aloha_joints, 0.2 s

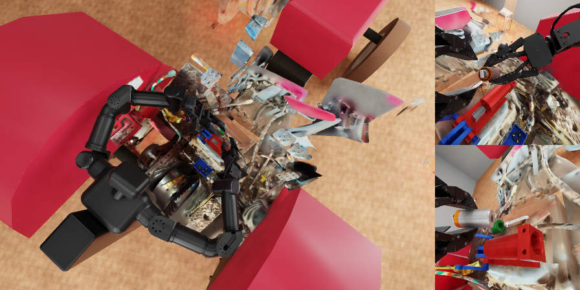R joints -84 -73 80 -118 134 -33 -26, 534 -187 274, 50 56 -66, -86 33 -38, 39. L joints 83 156 85 -76 25 -8 -47, 544 -122 316, 11 -72 -69, -60 50 -62, 57. Camera 324 -289 1586, 12 10 -99, 66 -76 0
[1.445, 2.722, 1.480, -1.335, 0.429, -0.140, -0.813, 0.55, -1.462, -1.271, 1.399, -2.060, 2.345, -0.577, -0.457, 0.38]

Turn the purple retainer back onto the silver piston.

[1.418, 2.715, 1.493, -1.365, 0.526, 0.024, -0.850, 0.51, -1.462, -1.271, 1.399, -2.060, 2.345, -0.577, -0.457, 0.27]
